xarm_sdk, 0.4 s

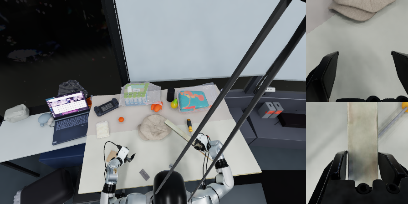R 333 -226 95, 36 40 -84, 72 -69 -2, 37. L 299 219 92, 73 -44 -53, -57 -81 -11, 65. Camera -58 54 1034, 63 1 -77, 0 -100 -2
right.set_servo_cartesian([332.9, -226.4, 95.3, -178.8, -32.8, 45.5])
right.set_gripper_position(387)
left.set_servo_cartesian([298.5, 218.7, 91.5, -168.0, -57.3, -45.3])
left.set_gripper_position(674)

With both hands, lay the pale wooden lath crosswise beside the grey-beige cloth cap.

right.set_servo_cartesian([335.2, -170.4, 94.4, -179.1, -32.8, 59.5])
right.set_gripper_position(231)
left.set_servo_cartesian([304.4, 199.3, 103.9, -172.5, -51.7, -53.7])
left.set_gripper_position(667)
